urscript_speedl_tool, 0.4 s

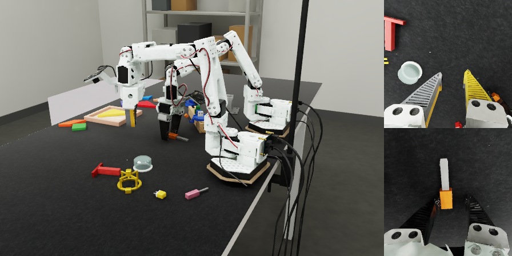R -57 327 838, -2 100 0, -52 -1 -86, 27. L -130 262 754, -5 100 2, -4 -2 100, 21. Camera 340, 0 35 94, 100 0 0

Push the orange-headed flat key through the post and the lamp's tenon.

speedl(in_tool([0.000, 0.000, -0.001, 0.00, 0.00, 0.02]), a=5) # right
rq_move(255) # right
speedl(in_tool([0.000, 0.000, 0.000, 0.00, 0.00, 0.00]), a=5) # left
rq_move(204) # left
